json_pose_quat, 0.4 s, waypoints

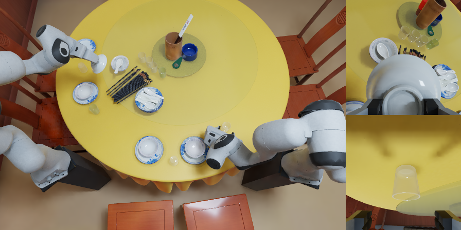R 169 -281 98, 75 -38 -55, 45 90 -1, 70. L 497 443 296, 12 -47 -88, -49 -79 36, 44. Camera -225 -5 1264, 39 2 -92, 1 -100 -1
{"right": {"position": [0.169, -0.281, 0.098], "rotation": [0.462, 0.199, 0.857, -0.112], "gripper": 0.070}, "left": {"position": [0.497, 0.443, 0.296], "rotation": [0.219, 0.940, -0.234, 0.116], "gripper": 0.044}}

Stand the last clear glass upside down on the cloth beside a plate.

{"right": {"position": [0.175, -0.281, 0.080], "rotation": [0.459, 0.211, 0.856, -0.114], "gripper": 0.072}, "left": {"position": [0.554, 0.475, 0.265], "rotation": [0.176, 0.955, -0.206, 0.118], "gripper": 0.030}}
